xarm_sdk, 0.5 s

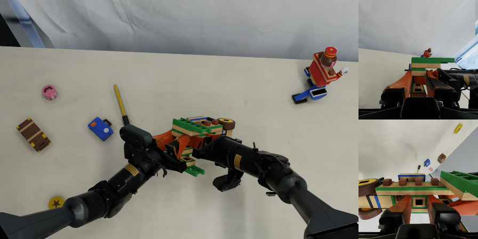R 351 -71 167, 51 72 -47, -43 69 58, 31. L 335 -25 217, 75 -64 -17, -51 -72 46, 31. Camera -17 -42 989, 46 2 -89, 4 -100 0
right.set_servo_cartesian([350.7, -71.4, 167.4, 129.1, 41.4, 172.8])
right.set_gripper_position(265)
left.set_servo_cartesian([335.0, -24.9, 217.1, 110.7, -60.5, 31.1])
left.set_gripper_position(264)

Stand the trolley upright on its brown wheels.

right.set_servo_cartesian([349.8, -69.8, 167.8, 129.1, 41.4, 172.8])
right.set_gripper_position(394)
left.set_servo_cartesian([336.2, -23.9, 216.1, 110.8, -60.6, 31.0])
left.set_gripper_position(0)
